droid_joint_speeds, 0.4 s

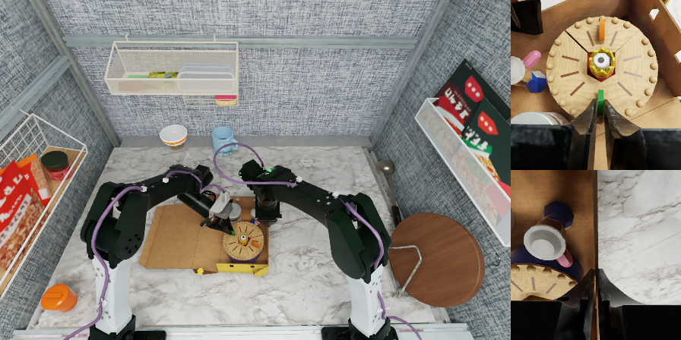R joints 37 117 92 -56 12 38, 328 -74 69, 26 -7 -96, -5 -100 6, 4. L joints -22 122 86 -64 60 101, 297 48 75, -39 -78 -49, -89 46 -1, 7. Camera -76 -17 806, 65 -2 -76, -2 -100 1

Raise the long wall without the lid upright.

[0.01, 0.01, 0.01, 0.01, 0.01, 0.01, 1.00, -0.01, -0.01, 0.01, -0.01, -0.03, -0.03, 1.00]
